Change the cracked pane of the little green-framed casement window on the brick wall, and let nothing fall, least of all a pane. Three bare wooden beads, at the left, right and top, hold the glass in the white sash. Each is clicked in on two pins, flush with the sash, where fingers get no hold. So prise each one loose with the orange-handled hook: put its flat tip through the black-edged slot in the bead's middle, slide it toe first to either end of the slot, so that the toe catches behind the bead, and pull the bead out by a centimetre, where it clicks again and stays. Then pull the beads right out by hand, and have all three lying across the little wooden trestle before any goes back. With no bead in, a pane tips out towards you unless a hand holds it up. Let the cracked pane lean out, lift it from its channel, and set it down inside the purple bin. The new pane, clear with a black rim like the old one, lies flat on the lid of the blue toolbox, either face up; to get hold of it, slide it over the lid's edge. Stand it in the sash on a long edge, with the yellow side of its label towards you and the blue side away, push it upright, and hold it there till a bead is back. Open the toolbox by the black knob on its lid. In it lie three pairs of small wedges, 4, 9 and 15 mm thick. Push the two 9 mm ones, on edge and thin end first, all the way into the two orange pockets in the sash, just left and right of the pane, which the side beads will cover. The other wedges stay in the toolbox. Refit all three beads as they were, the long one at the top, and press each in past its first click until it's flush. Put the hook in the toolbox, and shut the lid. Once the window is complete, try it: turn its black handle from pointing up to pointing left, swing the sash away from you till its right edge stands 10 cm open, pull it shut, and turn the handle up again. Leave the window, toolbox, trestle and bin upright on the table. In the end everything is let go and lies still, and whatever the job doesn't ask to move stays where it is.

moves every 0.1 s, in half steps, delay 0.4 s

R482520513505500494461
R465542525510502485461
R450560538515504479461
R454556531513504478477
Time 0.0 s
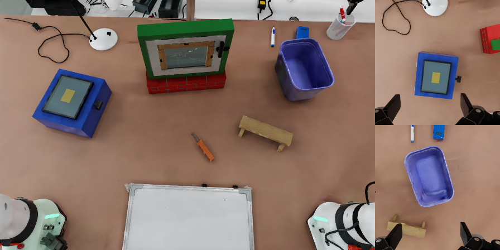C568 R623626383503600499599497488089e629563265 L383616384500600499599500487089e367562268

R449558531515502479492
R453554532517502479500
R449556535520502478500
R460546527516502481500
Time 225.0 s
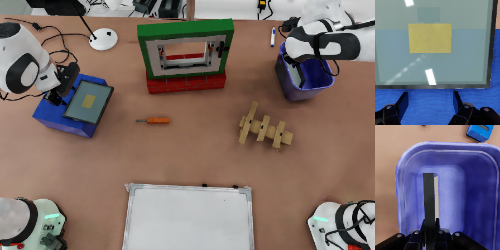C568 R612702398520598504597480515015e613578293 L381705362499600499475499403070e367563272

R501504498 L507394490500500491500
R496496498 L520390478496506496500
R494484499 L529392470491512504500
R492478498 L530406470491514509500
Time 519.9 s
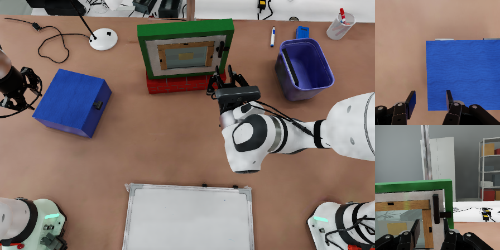C568 R528662366489505599599504510040e603567264 L372674341500600500526500597050e358564230

R517482466
R517482470
R516482477
R516482481
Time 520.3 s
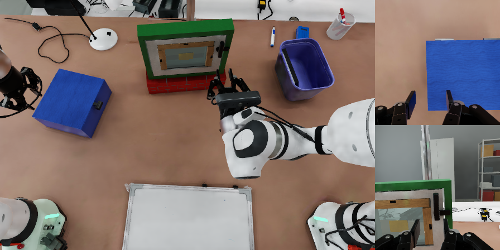C568 R528662363490504599599503510040e604567263 L372674341500600500526500597050e358564230

R515482483
R515484483
R515484483
R512484484
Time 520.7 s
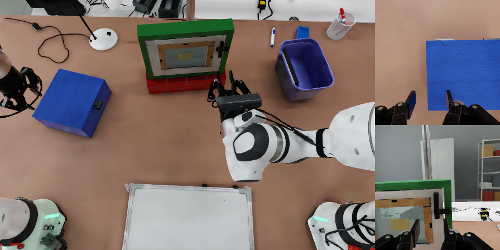C568 R528662362490504599599503510040e604566262 L372674341500600500526500597050e358564230

R510488489
R505492494
hold
R499504502
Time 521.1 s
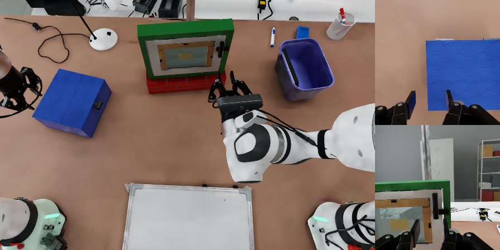C568 R530661360490504599600503510040e606566261 L372674341500600500526500597050e358564230

R496506504
R496506504
R496506504
R496506504
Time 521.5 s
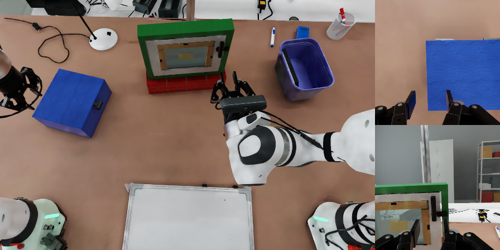C568 R531659359490504599599502510040e608565259 L372674341500600500526500597050e358564230

R496506504
R496506504
R496506504
R496506504
R496506504
R496504504
R498502504
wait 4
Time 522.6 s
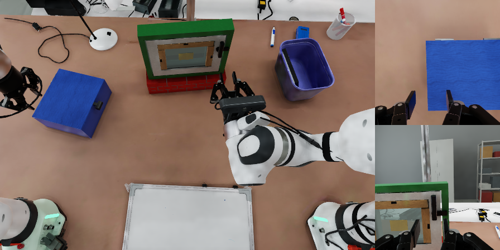C568 R530660359490504599600502510040e607565260 L372674341500600500526500597050e358564230

hold
hold
hold
hold
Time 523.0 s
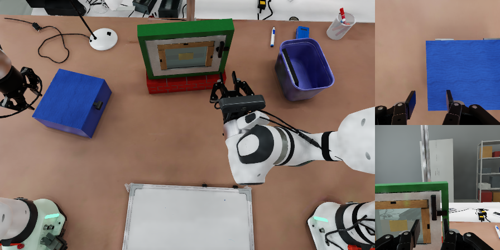C568 R530660360491504599600502509040e607565260 L372674341500600500526500597050e358564230

hold
hold
hold
hold
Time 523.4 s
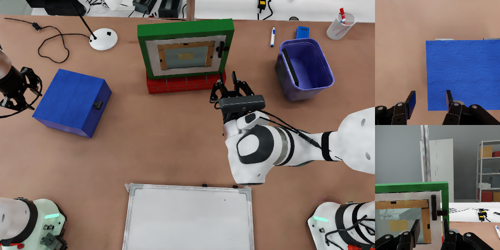C568 R530660360490504599600502509040e607565260 L372674341500600500526500597050e358564230

hold
hold
hold
hold
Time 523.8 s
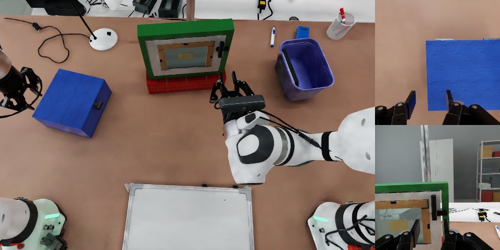C568 R530660360490504599600502509040e607565260 L372674341500600500526500597050e358564230

done
